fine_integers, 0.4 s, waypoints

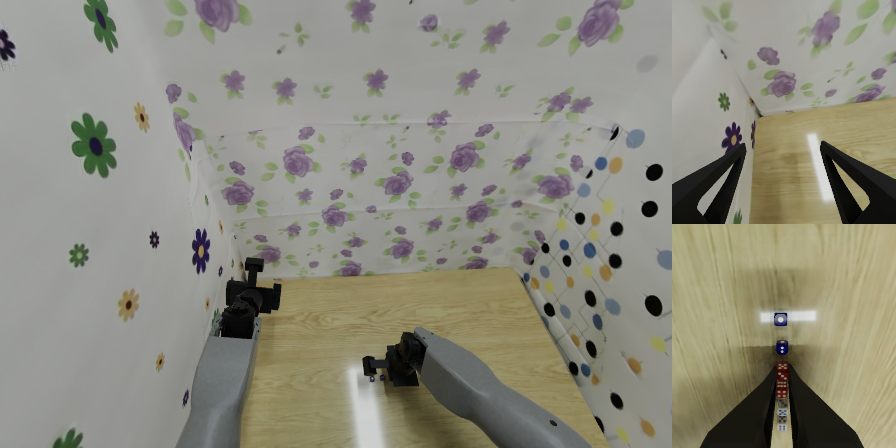R 430 -101 16, -1 14 -99, 100 6 0, 13. L 605 275 209, 79 6 -60, -4 -99 -14, 89. Base. Camera 156 60 930, 69 0 -73, 0 -100 0
43019,-10052,1589,-20818,-22094,-1454,1312,60498,27468,20878,-27176,1413,-13405,8889,0,0,0

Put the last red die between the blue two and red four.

42905,-9921,1419,-20808,-22066,-1457,1056,60497,27470,20878,-27176,1412,-13404,8888,-19,-5,-1
